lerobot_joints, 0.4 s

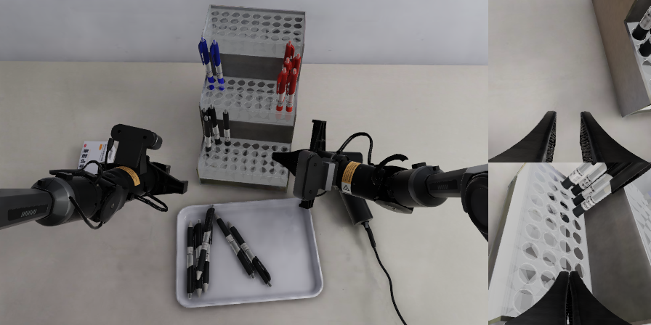R joints 14 127 -56 -57 -49 -24, 423 -36 75, 45 80 -38, 74 -11 66, 0. L joints -15 105 -41 9 -11 -13, 389 195 71, 65 -19 -73, -24 -97 4, 18. Camera 12 5 718, 52 4 -85, 4 -100 -2
{"right_j1.pos": 14.0, "right_j2.pos": 127.1, "right_j3.pos": -56.4, "right_j4.pos": -57.0, "right_j5.pos": -49.3, "right_j6.pos": -23.9, "right_grip.pos": 0, "left_j1.pos": -15.1, "left_j2.pos": 105.2, "left_j3.pos": -40.6, "left_j4.pos": 9.4, "left_j5.pos": -11.0, "left_j6.pos": -12.6, "left_grip.pos": 18}

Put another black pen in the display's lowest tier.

{"right_j1.pos": 14.1, "right_j2.pos": 127.6, "right_j3.pos": -56.0, "right_j4.pos": -57.4, "right_j5.pos": -48.4, "right_j6.pos": -23.4, "right_grip.pos": 0, "left_j1.pos": -20.0, "left_j2.pos": 104.5, "left_j3.pos": -50.8, "left_j4.pos": 1.5, "left_j5.pos": 18.2, "left_j6.pos": -15.3, "left_grip.pos": 23}
